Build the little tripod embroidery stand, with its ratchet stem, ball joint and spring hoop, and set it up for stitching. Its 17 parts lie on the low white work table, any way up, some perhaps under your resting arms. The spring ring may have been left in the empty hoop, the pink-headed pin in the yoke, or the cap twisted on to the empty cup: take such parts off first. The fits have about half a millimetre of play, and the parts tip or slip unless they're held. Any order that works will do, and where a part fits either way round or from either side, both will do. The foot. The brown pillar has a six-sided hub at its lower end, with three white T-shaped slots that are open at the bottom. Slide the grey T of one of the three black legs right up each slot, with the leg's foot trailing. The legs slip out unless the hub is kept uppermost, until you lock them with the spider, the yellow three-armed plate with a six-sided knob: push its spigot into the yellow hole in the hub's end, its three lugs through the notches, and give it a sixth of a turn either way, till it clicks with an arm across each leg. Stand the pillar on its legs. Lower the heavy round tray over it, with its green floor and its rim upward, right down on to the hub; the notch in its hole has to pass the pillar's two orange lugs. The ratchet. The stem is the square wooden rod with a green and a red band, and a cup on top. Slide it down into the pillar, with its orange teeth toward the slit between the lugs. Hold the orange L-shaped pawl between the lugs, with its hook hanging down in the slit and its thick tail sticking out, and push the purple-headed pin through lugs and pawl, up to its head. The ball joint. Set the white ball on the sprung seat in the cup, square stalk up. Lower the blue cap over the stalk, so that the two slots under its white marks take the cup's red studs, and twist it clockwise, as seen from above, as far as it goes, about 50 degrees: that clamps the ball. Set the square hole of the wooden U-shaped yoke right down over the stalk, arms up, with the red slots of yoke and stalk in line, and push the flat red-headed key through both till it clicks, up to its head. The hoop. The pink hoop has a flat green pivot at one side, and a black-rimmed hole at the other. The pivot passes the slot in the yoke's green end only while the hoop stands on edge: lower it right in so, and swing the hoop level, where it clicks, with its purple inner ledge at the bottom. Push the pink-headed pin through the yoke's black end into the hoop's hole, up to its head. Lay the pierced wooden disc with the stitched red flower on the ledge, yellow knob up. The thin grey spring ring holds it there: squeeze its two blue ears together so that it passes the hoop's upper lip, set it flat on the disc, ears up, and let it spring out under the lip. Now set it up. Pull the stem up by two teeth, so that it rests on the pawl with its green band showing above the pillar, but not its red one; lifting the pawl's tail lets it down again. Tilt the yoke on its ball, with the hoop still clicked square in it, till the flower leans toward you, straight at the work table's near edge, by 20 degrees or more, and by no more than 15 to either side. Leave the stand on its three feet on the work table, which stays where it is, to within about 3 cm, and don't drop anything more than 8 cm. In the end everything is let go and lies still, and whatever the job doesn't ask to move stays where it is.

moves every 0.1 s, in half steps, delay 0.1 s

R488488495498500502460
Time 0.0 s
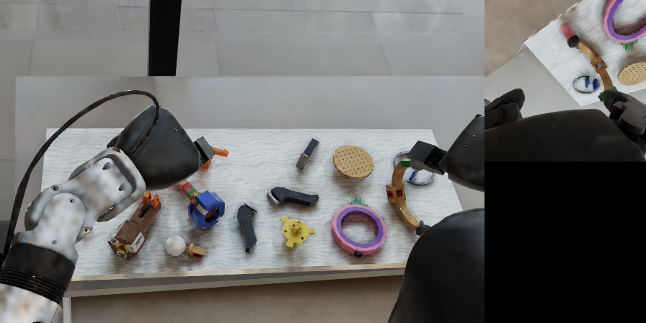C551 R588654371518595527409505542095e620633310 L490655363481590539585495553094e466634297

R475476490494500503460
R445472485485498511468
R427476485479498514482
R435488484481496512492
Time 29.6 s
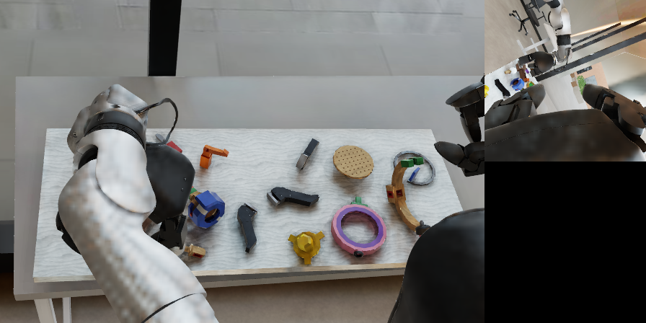C551 R572622366401499486495408538046e605651316 L486670354472596498589525461044e484615327

hold
hold
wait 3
L498512500
L494526499
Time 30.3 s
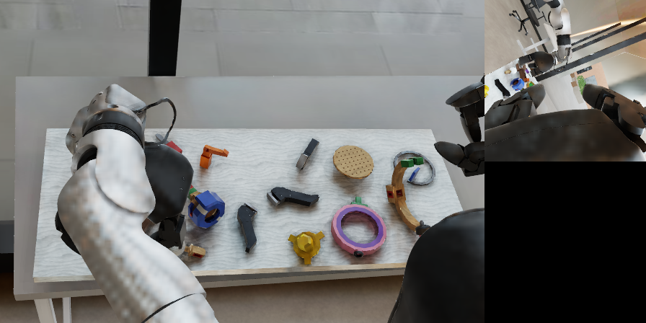C551 R572622366401499486495408538046e605651316 L486670354472596499589525462044e484616327

L494530499
L494526499
L494520499
L494516497
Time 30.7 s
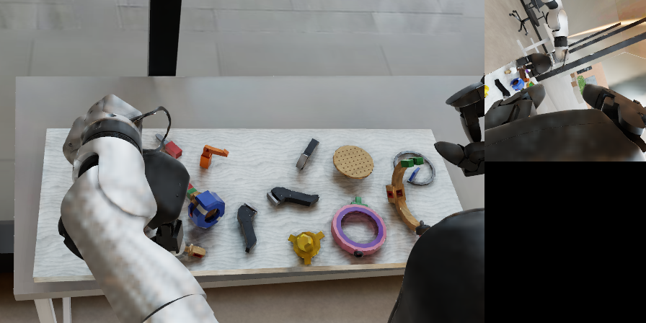C551 R572622366401499486495408538046e605651316 L485674354473596499589525462044e484618327

L496512496
L496512496
L498510496
L498506496
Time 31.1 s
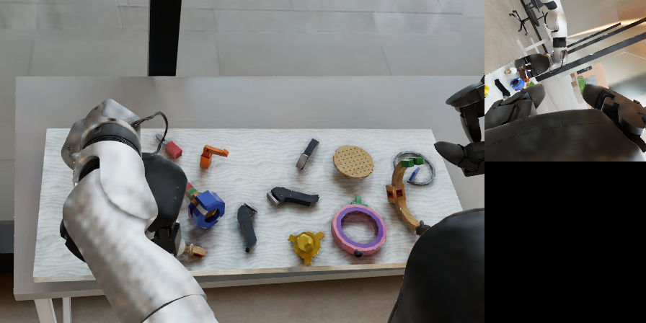C551 R572622366401499486495408538046e605651316 L485675354473596499589525462044e484619327

L498504496498500502460
L498506496498500502460
L498504496498500502466
L498504496498500502466
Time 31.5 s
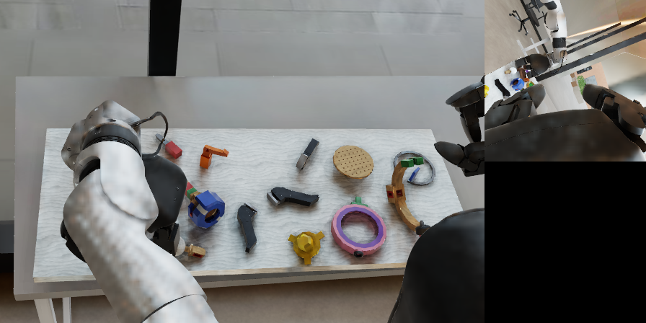C551 R572622366401499486495408538046e605651316 L484675354473596499589525462038e485619328

L500504496498500502466
L500498498
L500490498
L498480498
L500470498
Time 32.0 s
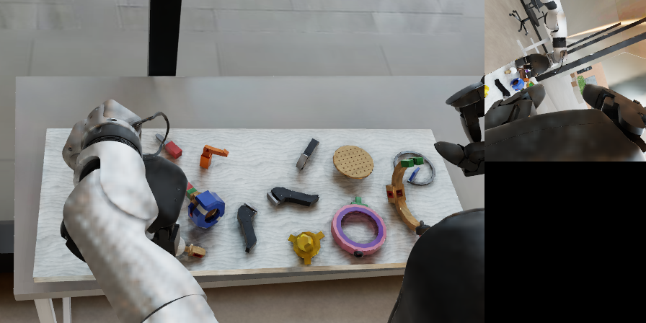C551 R572622366401499486495408538046e605651316 L485674354472596499589525462038e484618327

L500460500
L500452500
L500466500
L500482500
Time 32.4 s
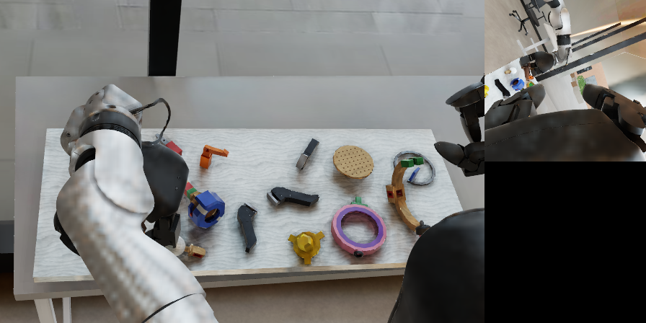C551 R572622366401499486495408538046e605651316 L484668354471596499589526462038e484615327

L502494500
L500494502
L502494504
L502494502
L500494502
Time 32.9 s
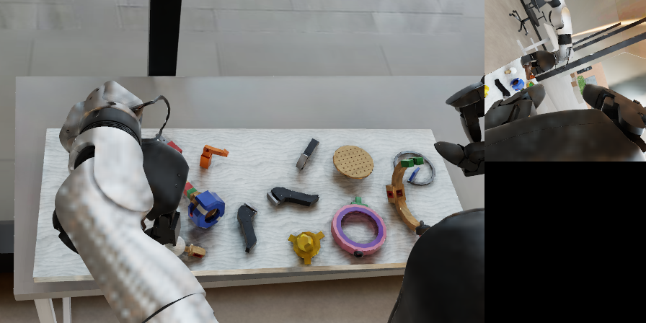C551 R572622366401499486495408538046e605651316 L484668354472596498589526462038e483614327

L502496502
hold
hold
hold
R505484507492496495493 L507486491
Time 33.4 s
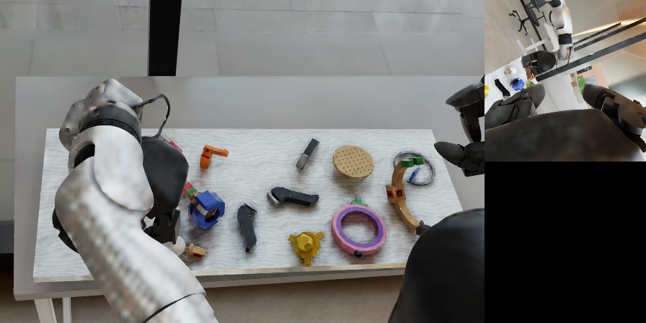C551 R572622366401499486495408538046e605650317 L484667354472596499589526462038e483613326

R511468515487494491493 L514472483
R506458521479488488495 L533460467499502494490
R496460522473486487500 L548456454497502494490
R494472518475488490500 L546464458497502492490
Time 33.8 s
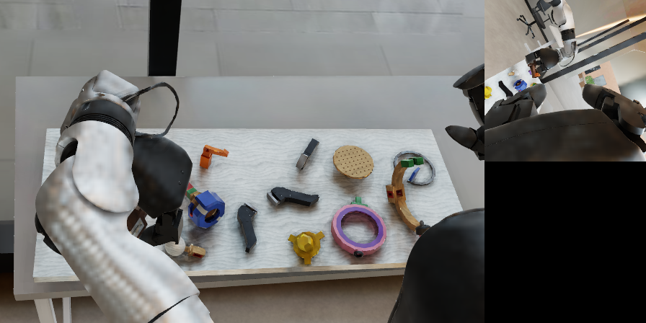C551 R573615369402506481486412545044e608645319 L486661349470595499589528463038e479608322

R493482513475488490500 L556464459497504490490
R491488513477486490500 L560462459497504490490
R489486513477486488500 L564458454497504488490
R491492511475488488500 L572462454495504488490
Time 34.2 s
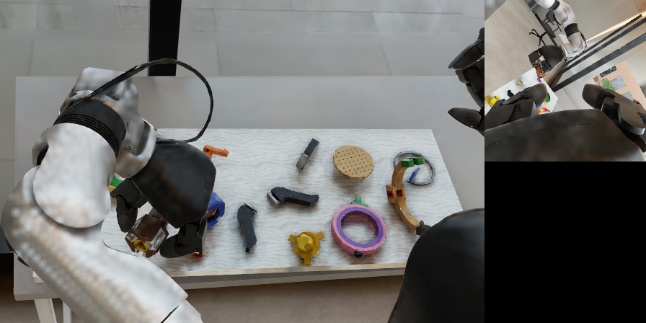C551 R571612371405510472475420555043e609640322 L494654343473596499589525462038e476603316

R491498511473488487500 L573468452495502488490e502460478
R491498509475488490500 L574470457495500488490
R489500507475486490500 L572474458493500487490
R491504505475486490500 L576478461491498487490
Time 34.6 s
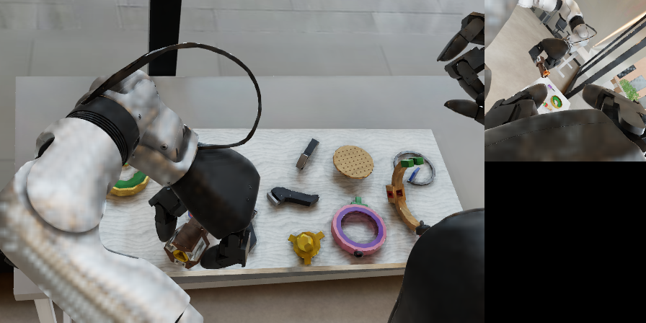C551 R569611373408514463464431563043e609636324 L505648336477597499589521460038e476596313

R491504505477488490500 L576476465491500487490
R492506503477488490500 L579478469491500487490
R492508501475486490500 L581478473493500489490
R492508501475486490500 L580480479493498489490
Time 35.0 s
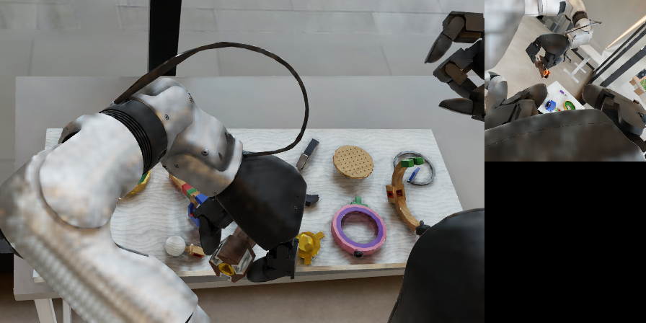C551 R566613373413514453454443568043e609632326 L518643331482598498590516459038e480592313

R494510499475488490500 L583482488493498487490
R492512497475488490500 L585484496493498487490
R492512495477486492500 L584482500495500488490
R493512493475486492500 L583484512495500486490e539506536
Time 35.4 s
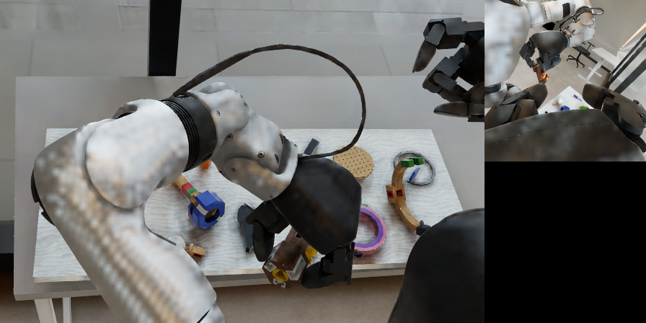C551 R565615373419513444444457571043e608630328 L532641330486599495590511457038e486589317

R493514493473484491500 L582488526495498486490e542516542
R493512493477486492500 L574488529497498486490
R493516491473484491500 L561488534499498488490
R491522485469482489500 L553492539497498488490
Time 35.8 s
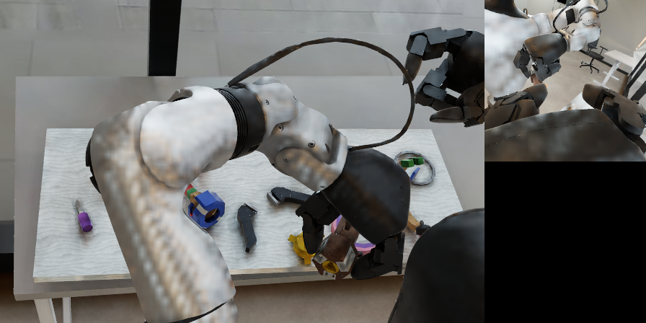C551 R563618371425509434435472570043e606628330 L543640334491599495590506456038e494590323

R490528483465480489500 L534494527497498490490
R492530481463480489500 L519492514499498492490
R492532479463480491500 L508492501499498494490
R492534477463480491500 L506494499
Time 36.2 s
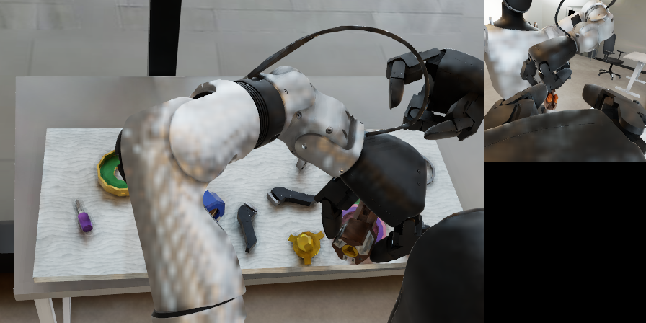C551 R561624368434499424425492565043e605628331 L547640338493600495590504457038e497592326

R492538475463480491500 L508494499
R492542475461482490500 L506494499
R492550473461482490500 L506494499
R493556471459482490500 L502498498
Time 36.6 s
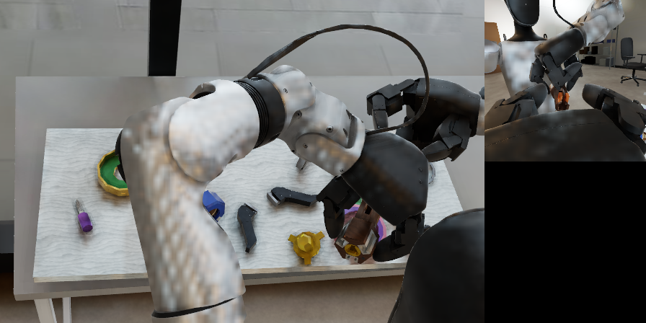C551 R560631363444485419417510555043e604630331 L548640338494600494590502457038e497592326

R493556471465486493500
R492550475472490495500
R492540479480492496500
R492530483484492499500
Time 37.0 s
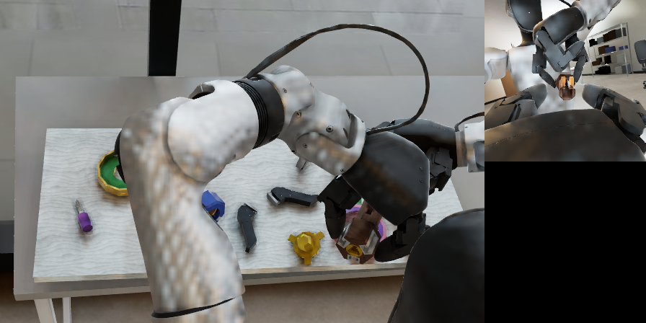C551 R558640358449472419414523546043e603634331 L548639338495600493590502457038e497592326

R495522488488496499500
R495512488492498499500
R493504487
R491498485
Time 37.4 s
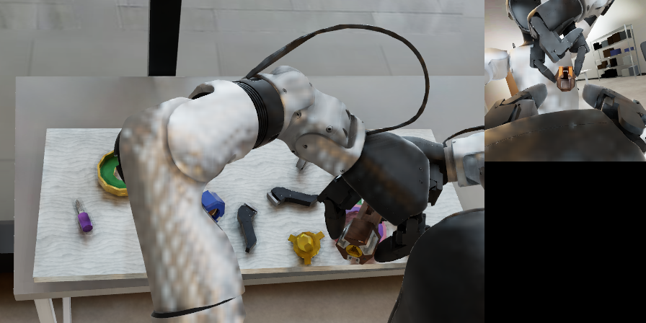C551 R557644355451468419413526543043e603636330 L548639337495600493590502457038e497592326

R491494485
R491492487498500504500
R491492487
R493494491
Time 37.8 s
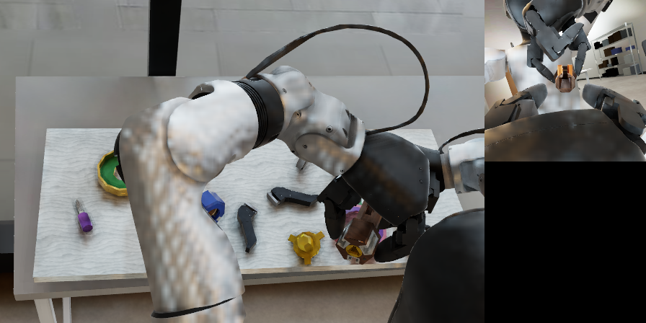C551 R556644353451468419413527542043e604637328 L548639337495600493590502457038e497592326

R496494498
R500494502
R500496502
R500496502
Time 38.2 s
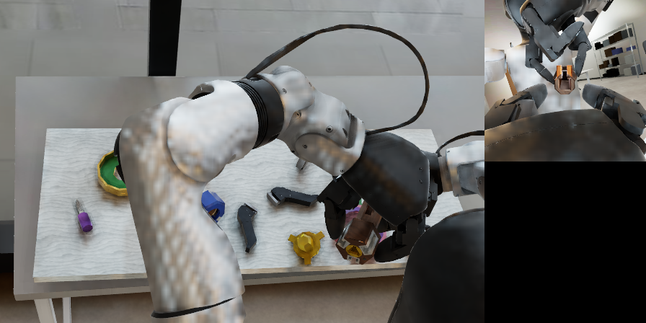C551 R555644352451468419413527542043e605637328 L548639337495600493590502457038e497592326

R500496502
R500496502
hold
hold
